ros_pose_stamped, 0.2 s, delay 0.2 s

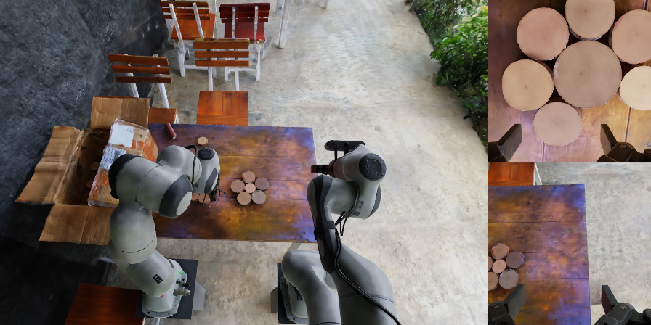R 350 -345 385, 46 -1 -89, 0 -100 1, 87. L 407 120 26, 1 -1 -100, 100 10 1, 88. Camera -149 -35 1277, 50 1 -86, 4 -100 1
right_pose: {position: {x: 0.3498, y: -0.3447, z: 0.3852}, orientation: {x: 0.972, y: 0.000, z: 0.235, w: 0.003}}
right_gripper: {position: 0.0875}
left_pose: {position: {x: 0.4071, y: 0.1203, z: 0.0256}, orientation: {x: 0.672, y: 0.740, z: 0.002, w: 0.006}}
left_gripper: {position: 0.0878}

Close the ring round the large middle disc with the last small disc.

right_gripper: {position: 0.0877}
left_pose: {position: {x: 0.4573, y: 0.1328, z: 0.0514}, orientation: {x: 0.657, y: 0.754, z: -0.001, w: -0.003}}
